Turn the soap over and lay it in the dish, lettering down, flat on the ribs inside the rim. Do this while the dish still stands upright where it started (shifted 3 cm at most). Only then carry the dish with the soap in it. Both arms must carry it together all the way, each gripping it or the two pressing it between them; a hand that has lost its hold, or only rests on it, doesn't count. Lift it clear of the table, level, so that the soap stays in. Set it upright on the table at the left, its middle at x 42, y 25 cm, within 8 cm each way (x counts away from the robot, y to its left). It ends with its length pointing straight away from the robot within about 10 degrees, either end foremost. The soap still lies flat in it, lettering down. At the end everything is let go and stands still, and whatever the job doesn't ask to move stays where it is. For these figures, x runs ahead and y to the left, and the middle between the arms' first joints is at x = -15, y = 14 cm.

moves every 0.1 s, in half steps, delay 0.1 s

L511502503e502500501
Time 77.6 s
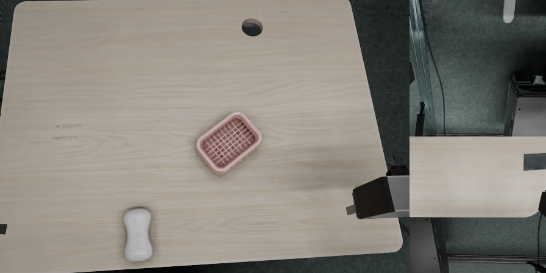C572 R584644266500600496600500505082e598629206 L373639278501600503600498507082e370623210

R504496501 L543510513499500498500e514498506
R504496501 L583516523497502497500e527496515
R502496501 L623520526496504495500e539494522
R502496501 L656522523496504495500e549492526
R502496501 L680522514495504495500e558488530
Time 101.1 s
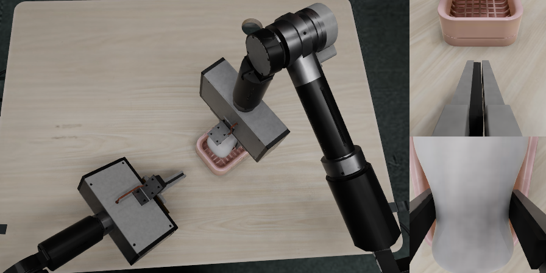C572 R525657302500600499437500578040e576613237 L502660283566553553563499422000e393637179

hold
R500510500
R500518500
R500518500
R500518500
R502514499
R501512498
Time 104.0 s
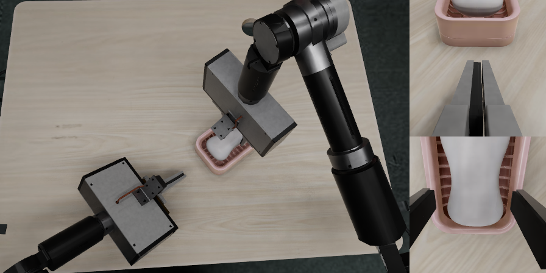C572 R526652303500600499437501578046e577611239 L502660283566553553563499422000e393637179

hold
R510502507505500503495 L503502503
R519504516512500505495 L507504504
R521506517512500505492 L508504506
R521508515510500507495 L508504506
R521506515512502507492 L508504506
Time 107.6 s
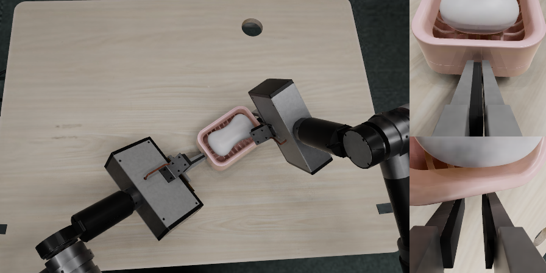C572 R539659314477586545446450568010e600628210 L512659292565556552563500422000e399633193

R493502496 L504494501
R493500496 L502494501
R493500496 L502494501
R493502496 L504494501
R493502496 L504494501
R493502496 L502494501
R492502494 L504494501
R492500494 L504494501
R493500496 L504496501
R493502496 L504496501
R493502496 L502494499
R493500496 L502494499
R492502494 L504494501
R493502496 L504494501
R482500497498494501500 L495492497502494499500
R470498496498490501500 L486492495502490499500
R464496498500490500500 L486492494499490498500
R464498498500488500500 L484492494499490498500
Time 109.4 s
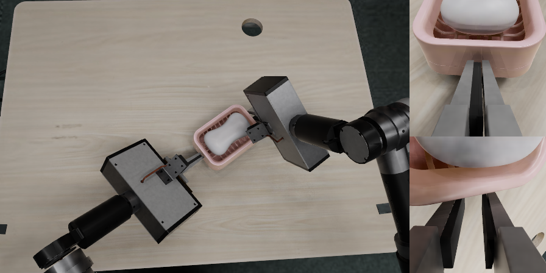C572 R536658315476586544443450566010e599627212 L510658292562555556567501425000e400634189

R466498497499488502500 L486492494499490498500e497506482
R466498497499490502500 L486494494499490498500e494504485
R466498497500488500500 L486492495502492499500
R464498498500488500500 L484492496502490499500
R464498498498488501500 L484492494501490498500
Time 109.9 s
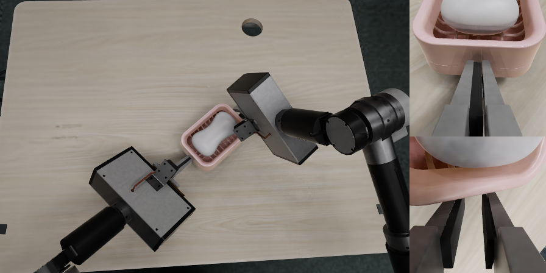C572 R528657316471586542437450560010e596626216 L504657290556555562573501432000e400635183

R465498495498488501500 L486494494499490498500
R466496497500490500500 L486492495499490498500e497502488
R466498497500490500500 L486490495499490498500e492502492
R463498496499488502500 L484492496502492499500
R465498495499488502500 L484492496501492498500
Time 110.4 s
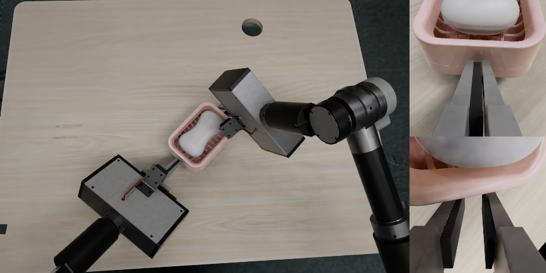C572 R521657316468586539432450554010e592625219 L499656289550555567580501440000e401636177

R467498495498490501500 L484494496499490498500
R465498495498488501500 L487494497500490500500
R465500495500488500500 L487494497501490498500e496502493
R465500495500490500500 L484494496501490498500e490502494
R465500493498488501500 L484496496500490500500
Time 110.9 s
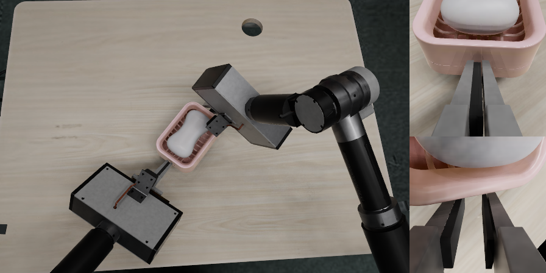C572 R513656317464586536427450547010e589623223 L495656288544555571585500448000e402637172

R465502493498488501500 L487494497500490500500
R465502495498490501500 L487496497501490498500
R465502495498488501500 L485496498501490498500e495502491
R465502493501488502500 L484496496500490500500e491502498
R465502493500490500500 L483494498502490499500
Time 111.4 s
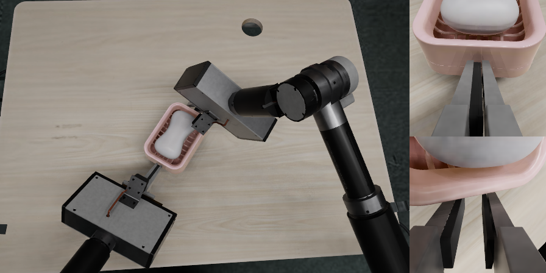C572 R506656317460586532423450539010e585621226 L490656286536555575590501456000e402637168

R467502493498490501500 L485496498501490498500
R465500493498488501500 L487496497499492498500
R467502493498488501500 L485496498500490500500e497500497
R467502493498490501500 L485496500502490499500e496500499
R467504493498490501500 L485496500502492499500
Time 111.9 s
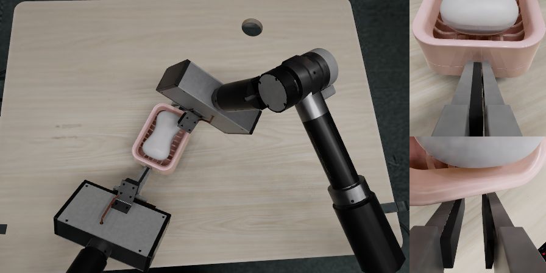C572 R498656317458586528419450531010e581619229 L486656285529555578594501465000e403638165

R465502493498488501500 L483496498502490499500
R465502493498488501500 L485496498501490498500
R467502493500490500500 L485496500499490498500e498500501
R467502493500490500500 L485496500500490500500e497500505
R466502491498488501500 L485494500502490499500
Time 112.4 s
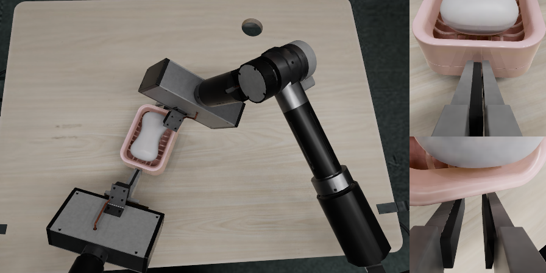C572 R490656318455586524417450523010e576617232 L481656284522555581597501474000e404638162

R466502491498488501500 L484496500502490499500
R467502493498490501500 L485496500502490499500
R469502492498490501500 L485496500502490499500
R468502490498490501500 L484496500499490498500e494502508
R468502490498490501500 L484496502499490498500e493502510
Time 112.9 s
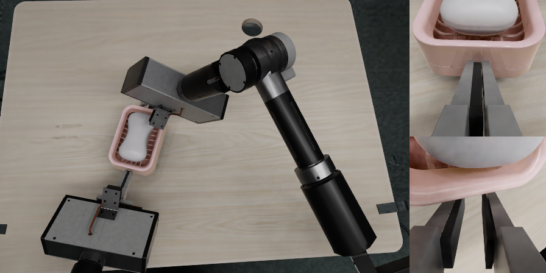C572 R482657317453586519415450514010e571614235 L476656283513555582599500484000e405637160

R467502493498490501500 L485494504502492499500
R467502493498488501500 L484496502502492499500
R468502490498488501500 L484496500502490499500
R468502490498490499500 L484496500502490499500
R468504490498490499500 L484498502500490500500e498500507
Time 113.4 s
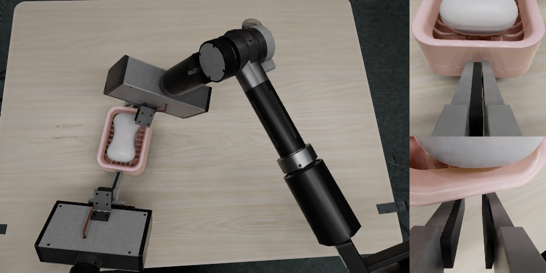C572 R475656317451586515414450507010e566610238 L472656283507555583600501492000e405637160

R468502490500490500500 L484496502500490500500e497500511
R468502490500490500500 L484494502502490499500
R468504490498490501500 L482498503502492499500
R468506490498492501500 L482500503502492499500
R470506490498494501500 L480500501502492499500
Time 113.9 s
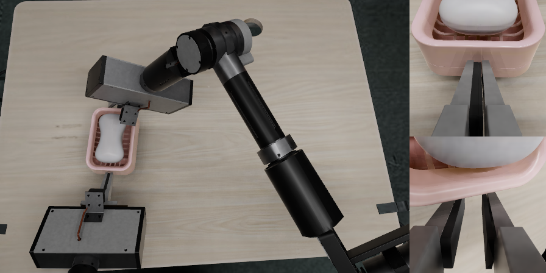C572 R467657317450586511413450498010e560607240 L468656282499555584600501501000e406637160

R470508490498494499500 L480502501502494499500e485502506
R470510490498494499500 L478504502502496499500e480504510
R470510490 L476504504500496500500
R470512490498496501500 L476506504
R472514489 L478506502502496499500
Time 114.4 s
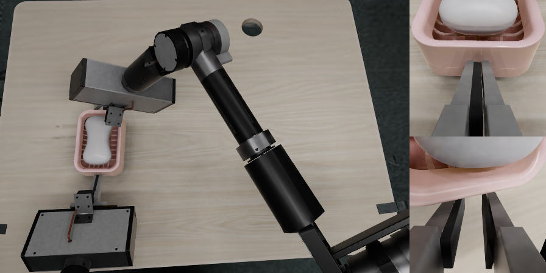C572 R460659316450586509413450494010e554603241 L462658282495555583600501505000e403638160

R476518490e490488507 L480512501
R478522489498498501500e490488507 L482516503
R487522491 L488516503
R491520490 L493514504502498499500
R493520491 L495512504
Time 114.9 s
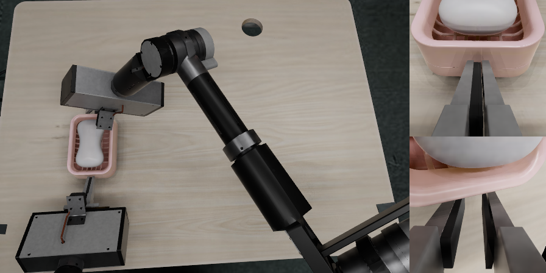C572 R455663316449586509414450492010e551601242 L458663281494555583600500507000e400638158

R495520491 L497512503
R496510499 L499506496
R496502509e490476517 L499498488
R497498511e491474519 L500496484
R502498514 L502494483
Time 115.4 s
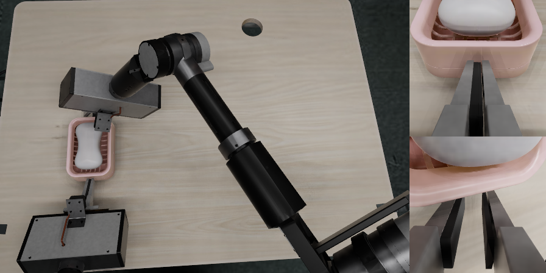C572 R454666315449586506414449493010e550599243 L458664281493553584600500508000e399638157

R506486513 L502490483
R510478506 L502484485
R513478503 L501478489
R515478502 L501476489
R515478502 L501474489
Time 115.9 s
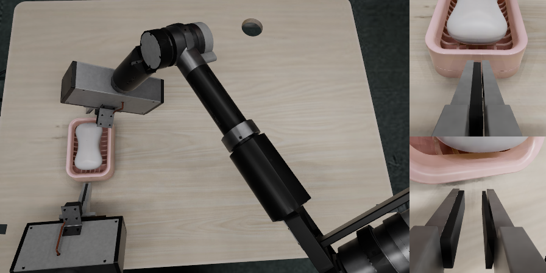C572 R456662316450586505414450493010e551598245 L458659278493553585600500508000e399638155

R513480503 L502478491
R513480501500498500540 L500480492500500500540
R512480499500498500540 L500478492500500500540
R514478498500500500540 L502476493500500500540
R514476498500502500531 L502474493500500500540
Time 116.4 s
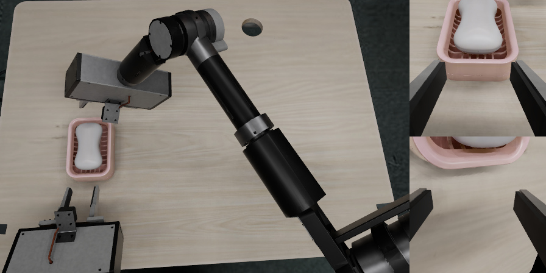C572 R459657316450586504414450492062e555598246 L458653275493553585600500508050e401638153

R514478498500500500509 L502474491500500500522e518496489
R512480497 L502476493500500500505e518496489
R506490500 L501490496
hold
hold
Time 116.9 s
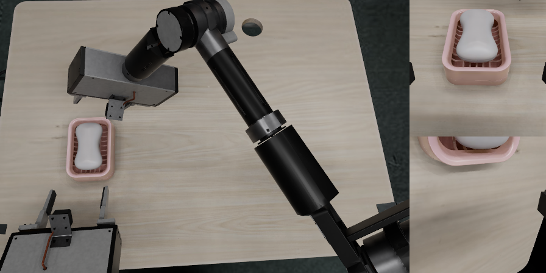C572 R462652316450586504414450492081e558599246 L458647274493553585600500508082e403637151

hold
hold
hold
hold
hold
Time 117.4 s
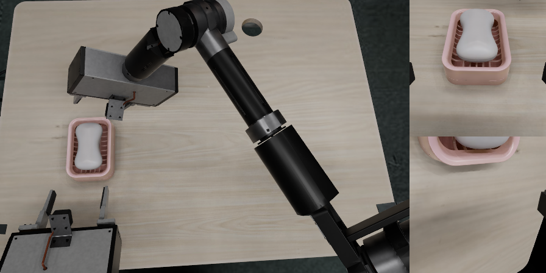C572 R462652316450586504414450492081e558599246 L458647274493553585600500508082e403637151

hold
hold
hold
hold
hold
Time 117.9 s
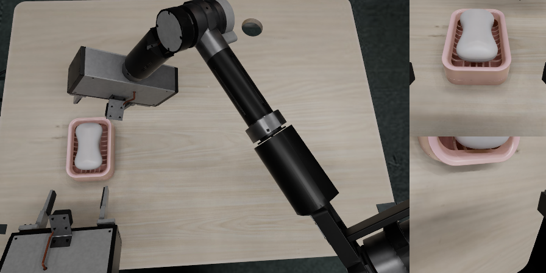C572 R462652316450586504414450492081e558599246 L458648274493553585600500508082e403637151

hold
hold
hold
hold
hold
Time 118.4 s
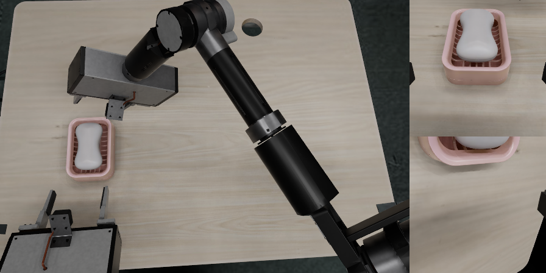C572 R462652316450586504414450492081e558599246 L458648274493553585600500508082e403637151

done
